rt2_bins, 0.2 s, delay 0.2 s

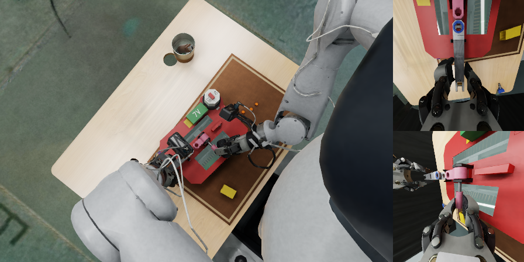R 240 -30 91, 52 64 -56, -10 -61 -78, 15. L 320 98 115, -7 -37 -93, -99 15 1, 21. Camera 224 105 1109, 10 -14 -98, -80 -60 0

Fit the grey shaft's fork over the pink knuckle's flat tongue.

0 128 128 128 128 128 128 255 128 128 127 128 128 128 255
